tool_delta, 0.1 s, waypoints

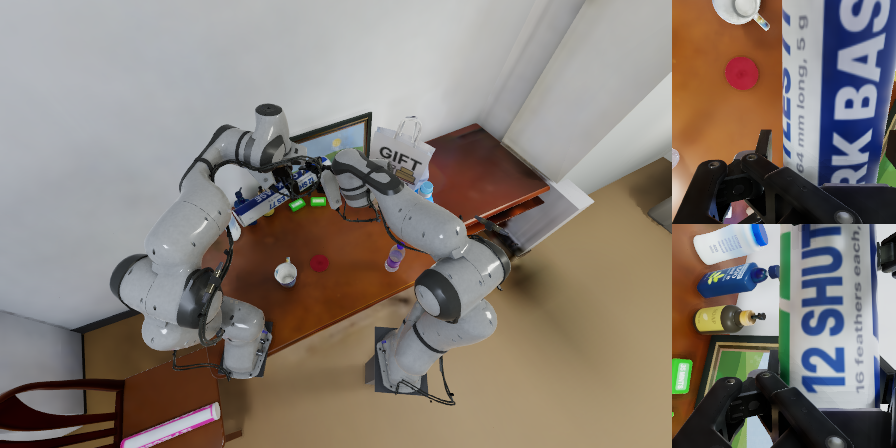R -99 820 710, -82 46 33, -33 -87 37, 67. L -163 822 643, 0 100 1, -65 0 76, 89. Camera 1244, 2 85 52, 100 -2 0

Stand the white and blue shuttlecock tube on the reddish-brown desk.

R501501500500500501488 L500500486500501500500
